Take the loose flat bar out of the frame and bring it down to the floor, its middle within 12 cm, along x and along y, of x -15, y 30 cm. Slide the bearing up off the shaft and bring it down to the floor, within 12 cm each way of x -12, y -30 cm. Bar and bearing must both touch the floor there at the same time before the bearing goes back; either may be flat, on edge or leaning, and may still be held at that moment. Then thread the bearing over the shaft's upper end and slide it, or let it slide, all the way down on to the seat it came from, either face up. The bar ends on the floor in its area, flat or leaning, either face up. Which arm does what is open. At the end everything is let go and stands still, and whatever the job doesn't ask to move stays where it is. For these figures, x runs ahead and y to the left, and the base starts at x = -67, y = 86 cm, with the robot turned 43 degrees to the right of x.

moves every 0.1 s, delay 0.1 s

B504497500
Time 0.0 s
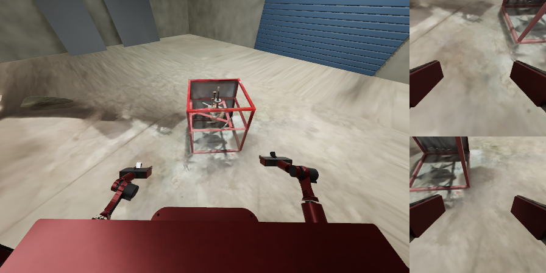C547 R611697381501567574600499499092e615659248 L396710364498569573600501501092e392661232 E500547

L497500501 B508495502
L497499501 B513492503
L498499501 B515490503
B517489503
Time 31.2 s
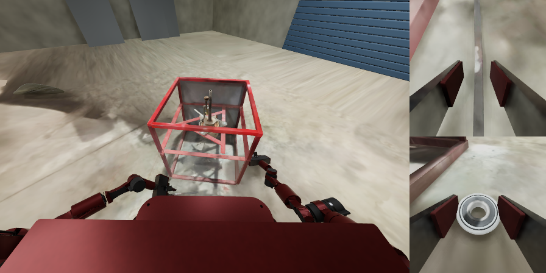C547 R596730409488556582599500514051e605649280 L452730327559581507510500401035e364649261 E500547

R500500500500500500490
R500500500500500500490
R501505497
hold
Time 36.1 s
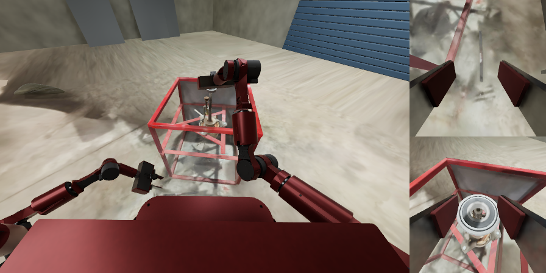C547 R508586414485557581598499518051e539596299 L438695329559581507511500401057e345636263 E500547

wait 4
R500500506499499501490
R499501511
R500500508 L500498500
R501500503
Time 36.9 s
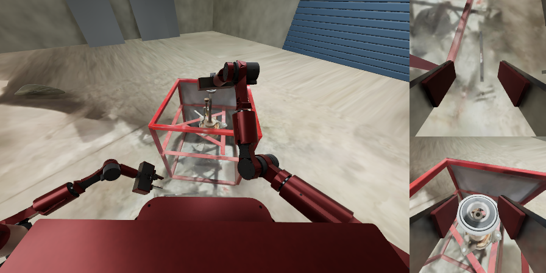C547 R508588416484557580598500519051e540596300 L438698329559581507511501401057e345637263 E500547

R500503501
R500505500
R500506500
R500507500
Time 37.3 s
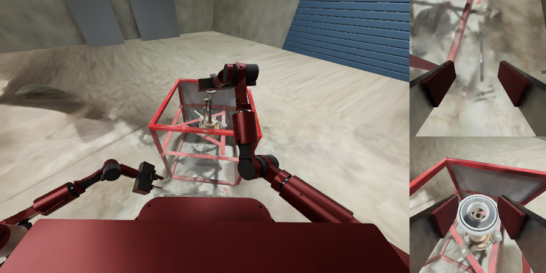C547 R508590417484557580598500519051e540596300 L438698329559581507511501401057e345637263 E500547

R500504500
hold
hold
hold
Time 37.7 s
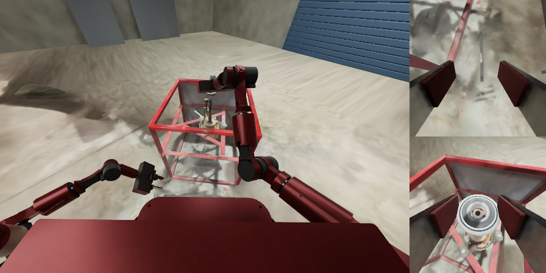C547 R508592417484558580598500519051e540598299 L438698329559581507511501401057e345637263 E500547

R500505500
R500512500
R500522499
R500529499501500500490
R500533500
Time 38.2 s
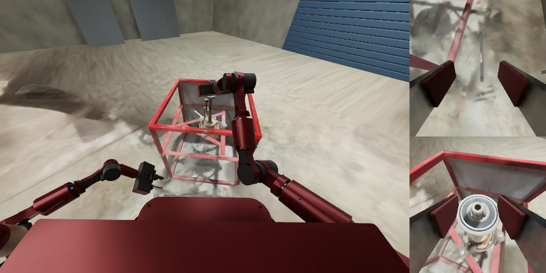C547 R508598417484557581598500519051e541602297 L438698329559581507511501401057e345637263 E500547

R500535500
R500535500
R500535499
R500532499
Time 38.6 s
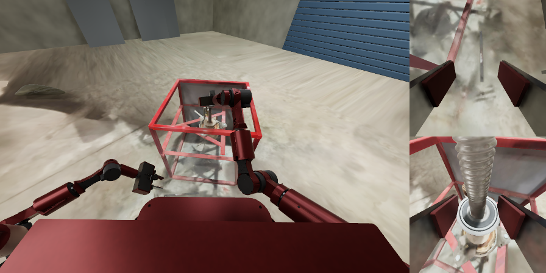C547 R508612417484556581598500519051e542610293 L438698329559581507511501401057e345637263 E500547

R500530500
R501521500
R500513499
R500506500
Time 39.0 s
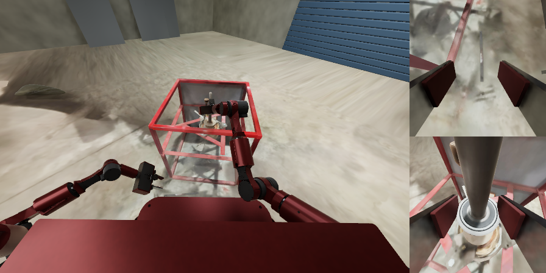C547 R508624417484557581598500519051e543615290 L438698329559581507511501401057e345637263 E500547

hold
hold
hold
hold
R500499500499500500524
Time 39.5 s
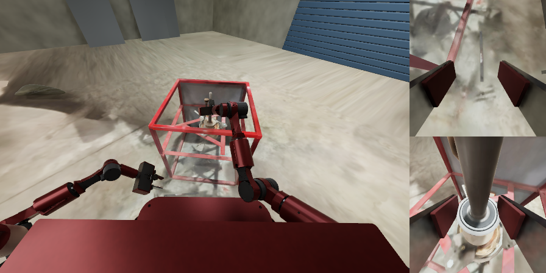C547 R508625417484557581598500519051e543616290 L438698329559581507511501401057e345637263 E500547

R500499500499500499524
R501494496500500499518
R501490491
R503483484500500500506
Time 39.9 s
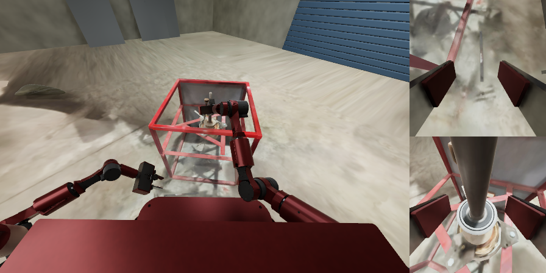C547 R509622416484557581598500519075e542615289 L438698329559581507511501401057e345637263 E500547

R504477479500500500505
R504471474500500500507
R505467470500500500506
R505470474500500501506
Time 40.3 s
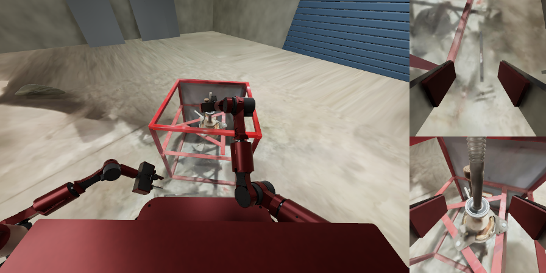C547 R511611407485556581598500519086e539615285 L438698329559581507511501401057e345637263 E500547

R504475479
R502483485
R501490491
R500495496
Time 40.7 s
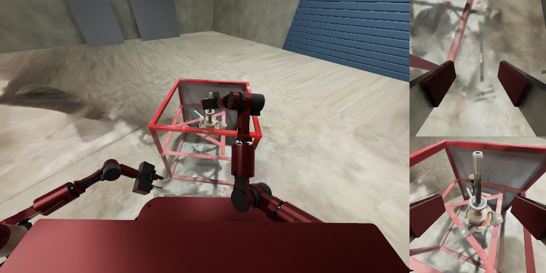C547 R512602398484557581598500519091e536614283 L438698329559581507511501401057e345637263 E500547

hold
hold
hold
hold
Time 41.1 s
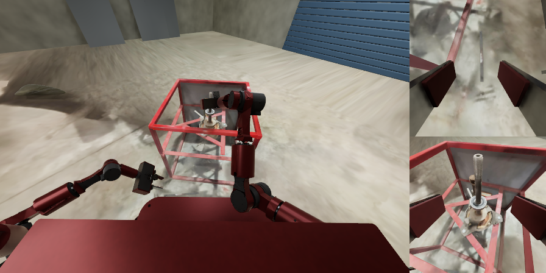C547 R512602398484557581598500519091e535614282 L438698329559581507511501401057e345637263 E500547

hold
hold
hold
hold
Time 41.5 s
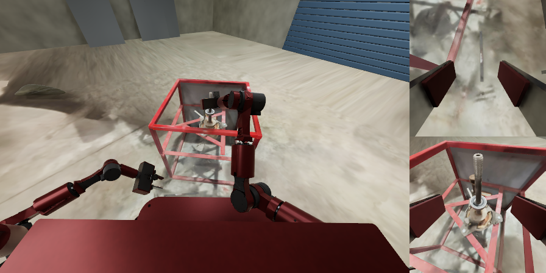C547 R512602398484557581598500519091e535614282 L438698329559581507511501401057e345637263 E500547

hold
hold
hold
hold
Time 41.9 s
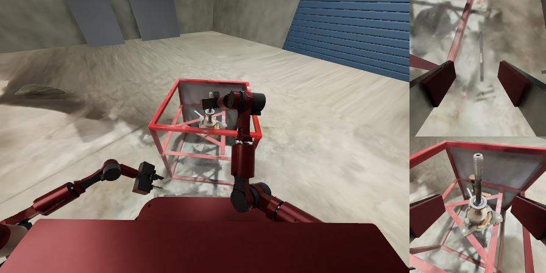C547 R512602398484557581598500519091e535614282 L438698329559581507511501401057e345637263 E500547

hold
hold
hold
hold
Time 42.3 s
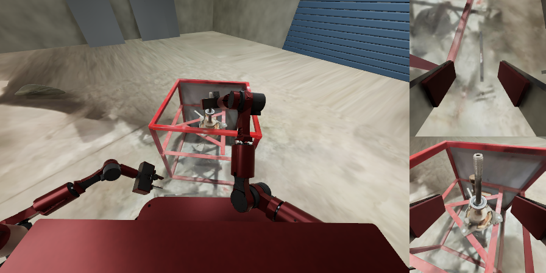C547 R512602398484557581598500519091e535614282 L438698329559581507511501401057e345637263 E500547

done
